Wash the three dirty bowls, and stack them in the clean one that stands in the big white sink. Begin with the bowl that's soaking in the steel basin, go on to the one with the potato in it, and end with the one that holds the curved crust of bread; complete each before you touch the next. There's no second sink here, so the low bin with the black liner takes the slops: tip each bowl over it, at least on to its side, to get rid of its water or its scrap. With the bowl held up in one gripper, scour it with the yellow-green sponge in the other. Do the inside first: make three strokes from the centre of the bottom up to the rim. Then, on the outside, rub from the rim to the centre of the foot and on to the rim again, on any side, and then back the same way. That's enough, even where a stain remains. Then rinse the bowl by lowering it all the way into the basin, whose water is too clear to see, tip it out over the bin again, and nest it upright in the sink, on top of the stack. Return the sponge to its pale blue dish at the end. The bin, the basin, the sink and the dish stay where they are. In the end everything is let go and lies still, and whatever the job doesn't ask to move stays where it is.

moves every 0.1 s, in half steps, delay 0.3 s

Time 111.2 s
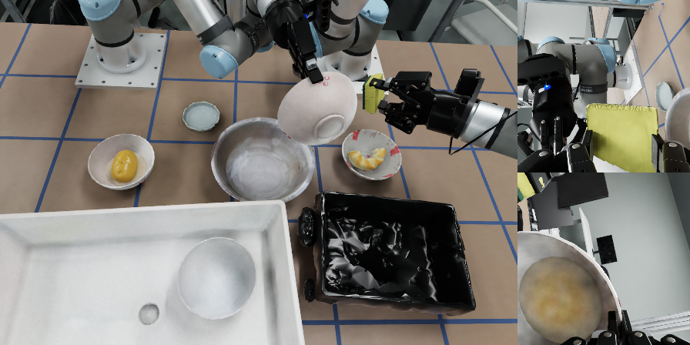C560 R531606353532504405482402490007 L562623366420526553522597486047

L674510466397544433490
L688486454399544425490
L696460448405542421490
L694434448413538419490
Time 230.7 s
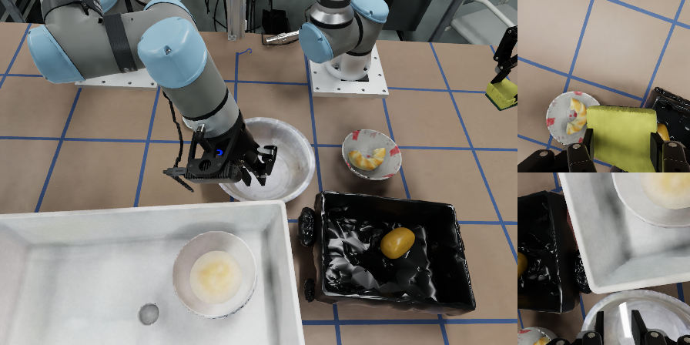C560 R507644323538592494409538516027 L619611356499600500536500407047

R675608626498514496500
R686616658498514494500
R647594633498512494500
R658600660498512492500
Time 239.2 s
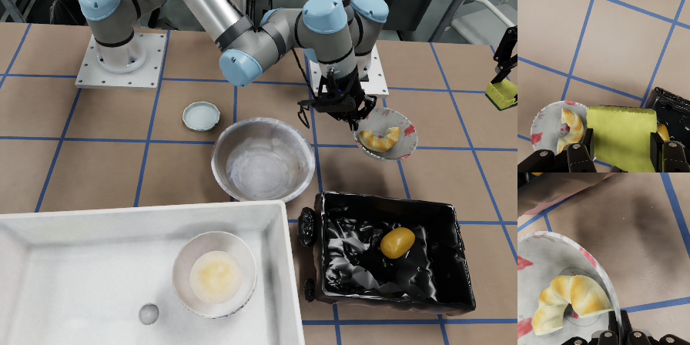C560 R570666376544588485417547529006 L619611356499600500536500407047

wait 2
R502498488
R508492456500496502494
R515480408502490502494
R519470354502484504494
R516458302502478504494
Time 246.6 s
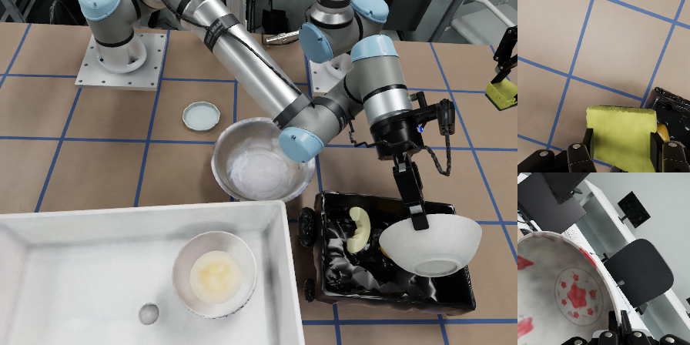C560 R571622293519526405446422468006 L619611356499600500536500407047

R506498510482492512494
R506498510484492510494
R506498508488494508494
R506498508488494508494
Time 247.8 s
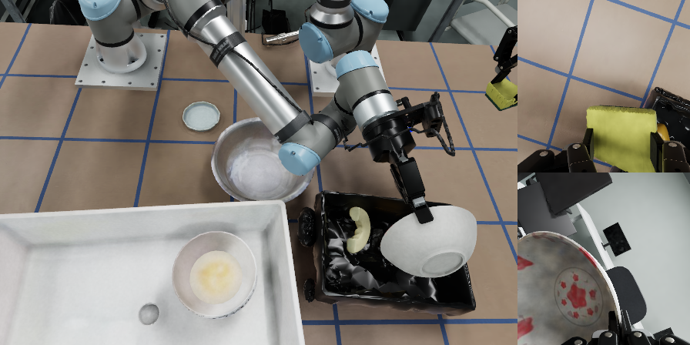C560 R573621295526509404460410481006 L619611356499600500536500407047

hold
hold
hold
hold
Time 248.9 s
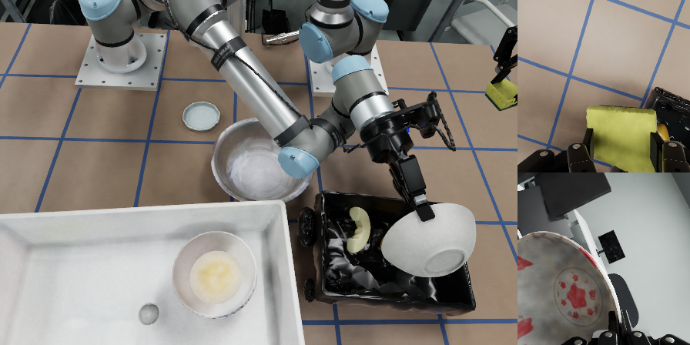C560 R574621296528506404464408484006 L619611356499600500536500407047

R484520454544490500494
R474528456552490497494
R462536460562490495494
R450546470570494493494
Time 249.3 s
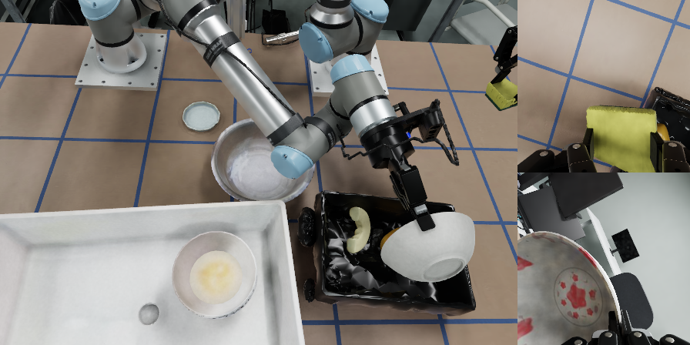C560 R574623292531515406464410474006 L619611356499600500536500407047

R434552485578498491494
R420558503586502487494
R404562523592508485494
R390560545598514483494
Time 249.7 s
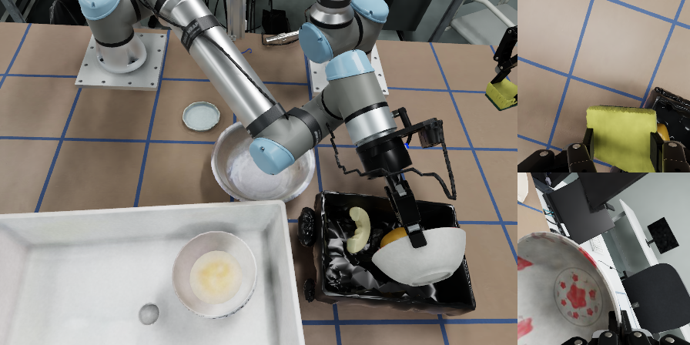C560 R570628287535536414465420452006 L619611356499600500536500407047

R381558569602520483494
R373550591606526483494
R367540613608532483494
R367528631608538483494
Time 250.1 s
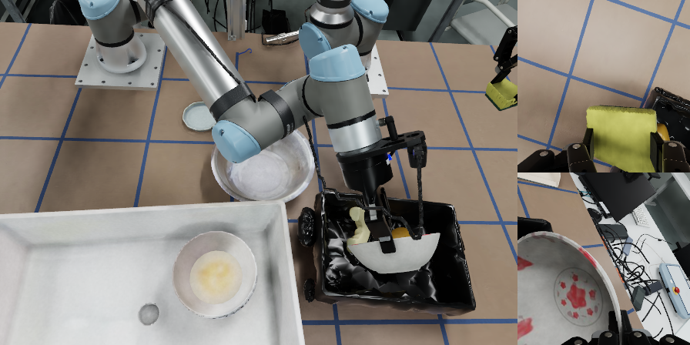C560 R560636288537564432460445427006 L619611356499600500536500407047

R367514645606542483494
R374500655602546485494
R382488659598548485494
R392478659592548487494
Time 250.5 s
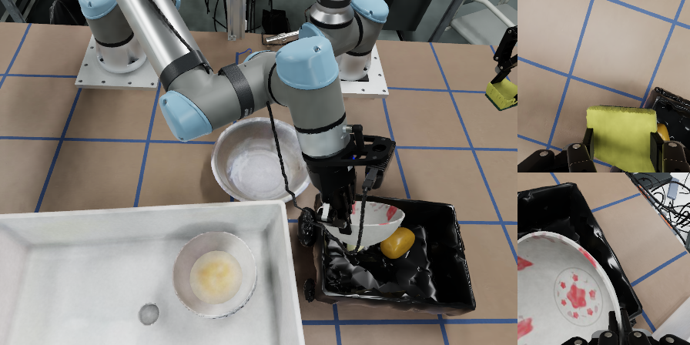C560 R545642300536585462448484416006 L619611356499600500536500407047

R403470653586548489494
R417464643578546491494
R429462627570542493494
R443462609560536495494
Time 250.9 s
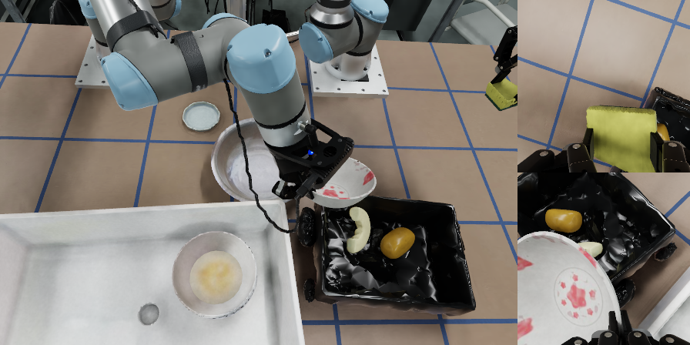C560 R530641318537593492433520429006 L619611356499600500536500407047

R455466588548528498494
R469474564534520498494
R480482542522514498494
R488488526512508498494
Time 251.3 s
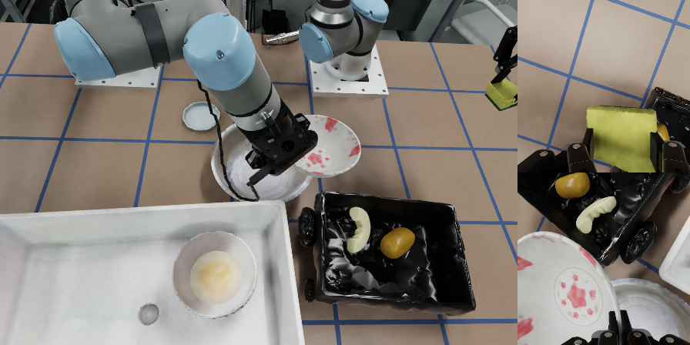C560 R522637334540591513423541451006 L619611356499600500536500407047

R492492514508504500494
R496494508
R496496506
R498496502
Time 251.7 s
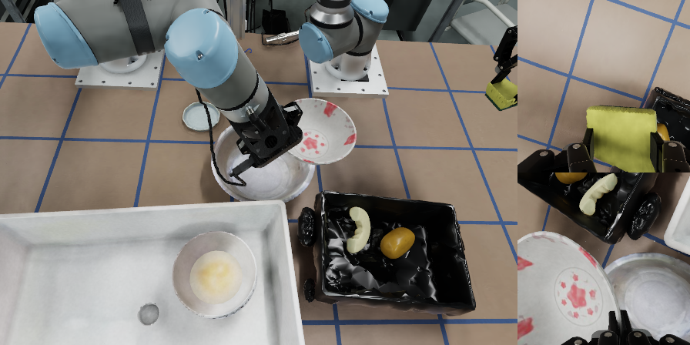C560 R519635339542589520421546460006 L619611356499600500536500407047

R498496502
hold
hold
hold
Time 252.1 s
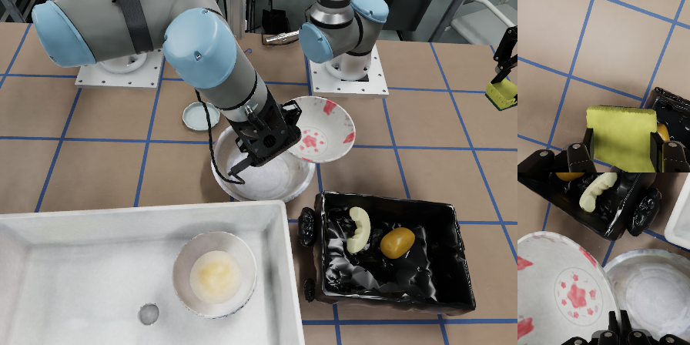C560 R518635340542588521420547461006 L619611356499600500536500407047

L490502494
L460508482496496502490
L416516465492490508490
L361526447488484514490
L305534438484480522490
L257540436484474528490
L300532454488480524490
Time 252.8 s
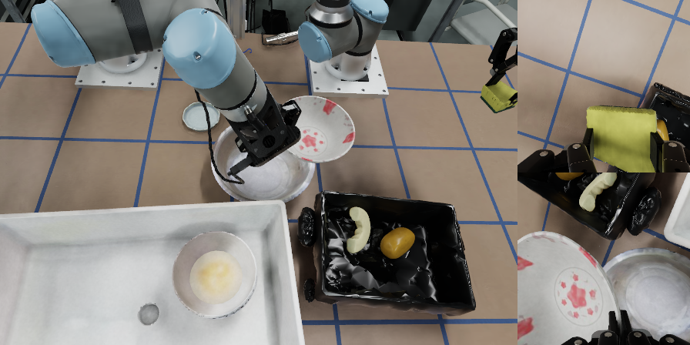C560 R518635340542588522420547462006 L615612354498600499538499407047

L276534464490478528490
L256532480494476532490
L230532495496474536490
L284524502498480528490
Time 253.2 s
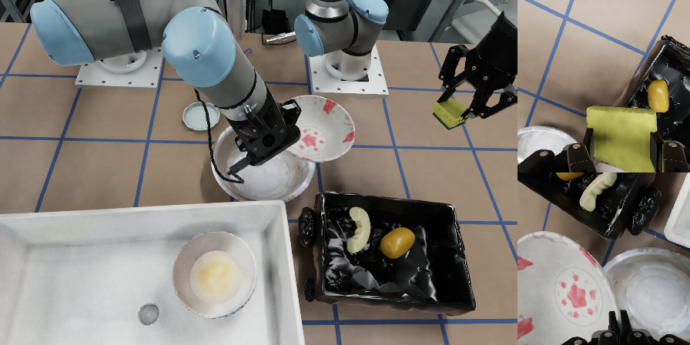C560 R518635340542588521420547462006 L591616347489599492546498411047

L284522518502480530490
L300520528504482528490
L316518534506484526490
L350514533506488522490
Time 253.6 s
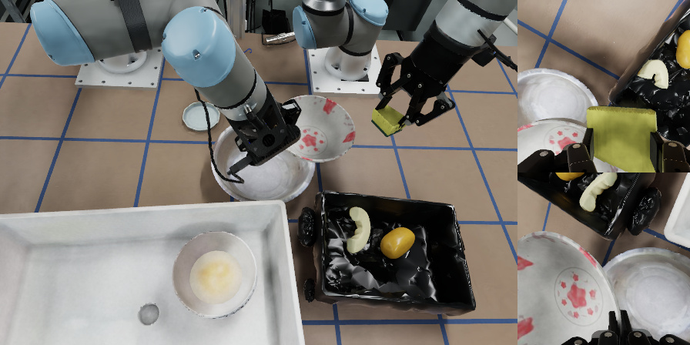C560 R518635340542588521420547462006 L562620345477597488555502416047

L398508525504492514490
L440504517502496508490
L468502508
L484500504
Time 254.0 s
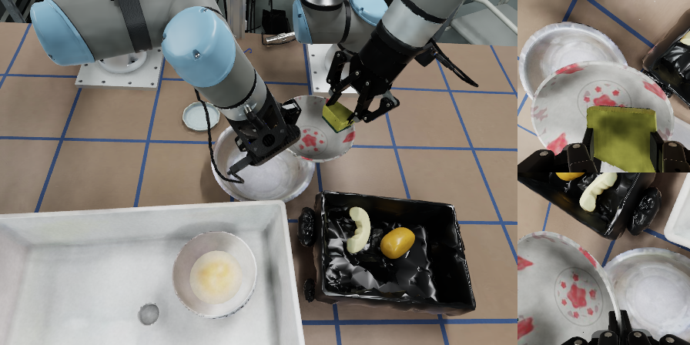C560 R518635340542588521420547462006 L540622348468594488559510420047

L492500502
L496500502
hold
hold
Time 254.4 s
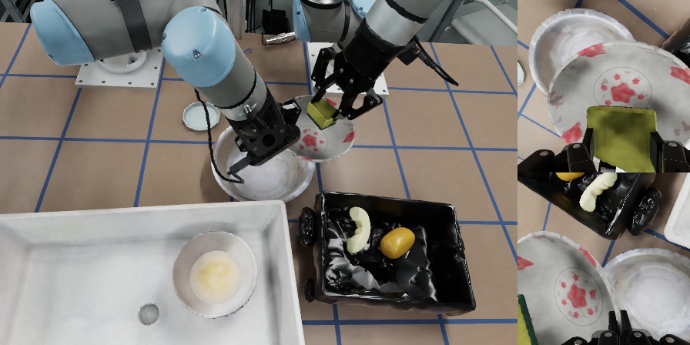C560 R518634340542588521420547462006 L535622350466593488560512421047

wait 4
L498512496
L496522490500498496490
L494534486498498494490
L494542484498496492490
L494546484498496492490
L494540486498496492490
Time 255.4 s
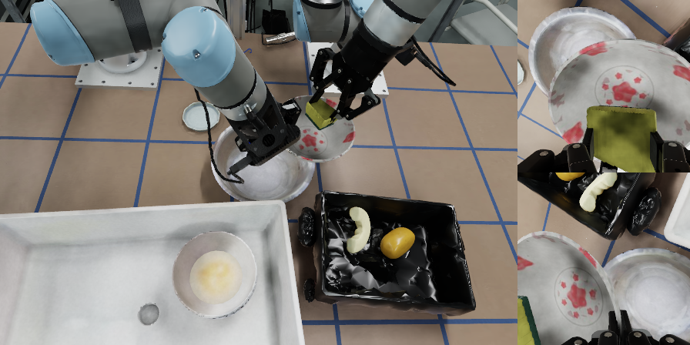C560 R518635340542588521420547462006 L534624349466593488560512421047

L494540484498496492490
L492542484498496490490
L492544482498498490490
L492546482498498490490
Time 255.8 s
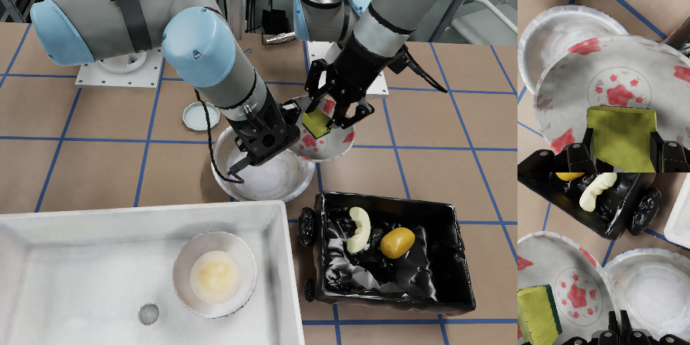C560 R518635340542588521420547462006 L533628348469594487562509422047

L492546482498498490490
L492542482498496490490
L494538488498498494490
L496534492
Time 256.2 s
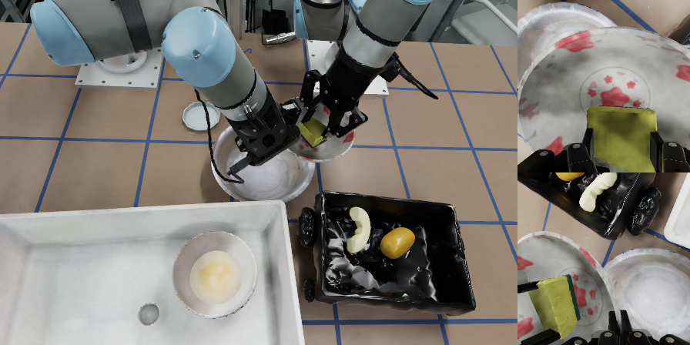C560 R518635340542588521420547462006 L532633346473595485563506423047

L504526506504500492490
L512520518510500486490
L520514530516500480490
L518510528516500482490
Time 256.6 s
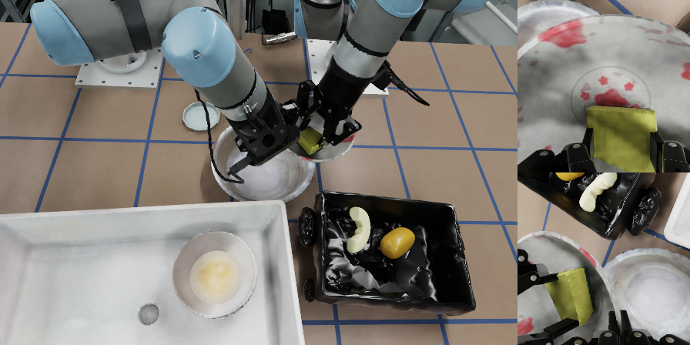C560 R518635340542588521420547462006 L531637344476596484564503423047

L520504532518500480490
L522502534518500480490
L520500530516500484490
L520496532514500484490
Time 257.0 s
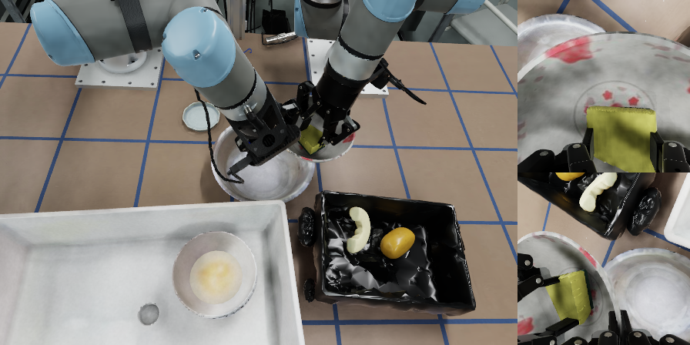C560 R518635340542588521420547462006 L533639347482598489564503423047

L520490534514500484490
L520488530514500486490
L518482530514500486490
L518476528514500486490
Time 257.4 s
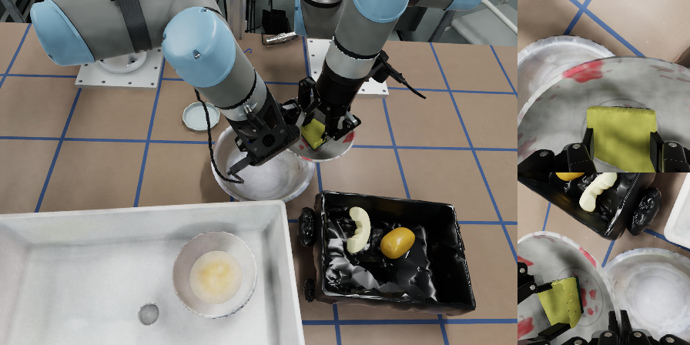C560 R518635340542588521420547462006 L535640351489599495564503423047

L518470526514500484490
L516466526514500484490
L516462524514500484490
L514462522514500484490
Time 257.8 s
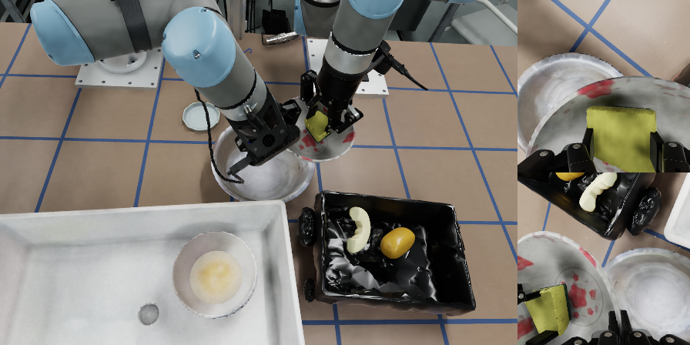C560 R518635340542588521420547462006 L538638355495600501565504424047

L514462520512500486490
L514460520512500488490
L514458520510500488490
L512466516508500492490
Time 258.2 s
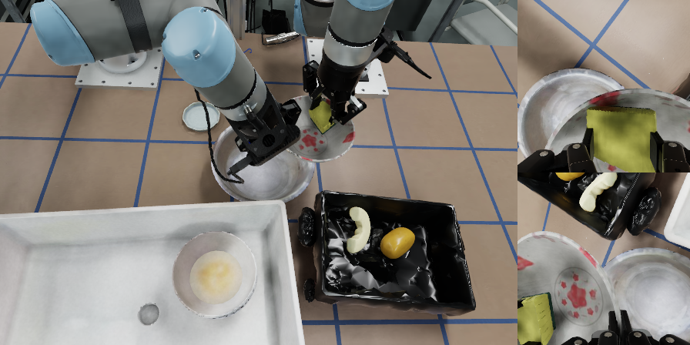C560 R518635340542588521420547462006 L539633358502600507565504424047

L500482504500504500490
L488498492494506508490
L480512482488510516490
L478514480486510516490
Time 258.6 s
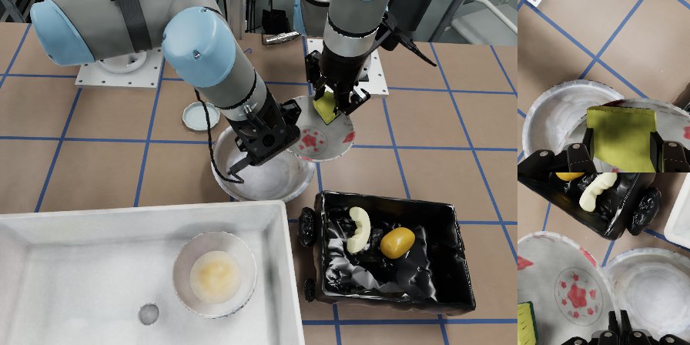C560 R518635340542588521420547462006 L541629360506599511565504424047

L480518474486510516490
L482520470486510516490
L482520466486510516490
L482522462486510518490
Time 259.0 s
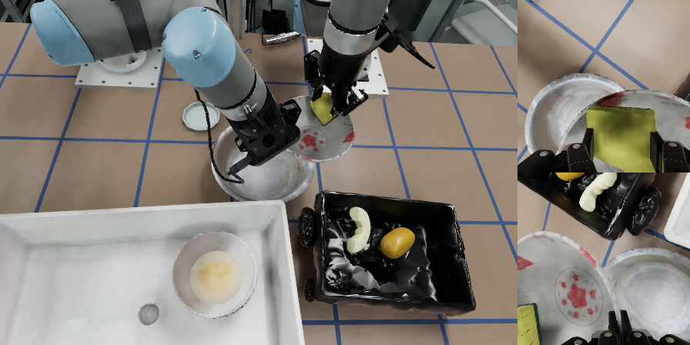C560 R518635340542588521420547462006 L539629359502600507562504422047

L482520464488508516490
L482520462488508516490
L482522462486508516490
L482524460486510516490
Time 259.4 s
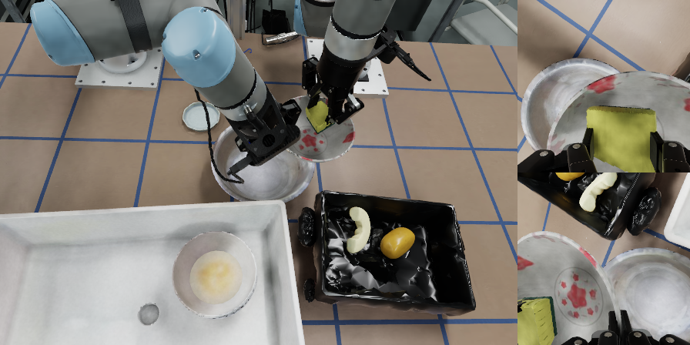C560 R518635340542588521420547462006 L536632355495600501558504419047

L482526460486510516490
L484524462488510516490
L482526466486512518490
L480528468484512522490
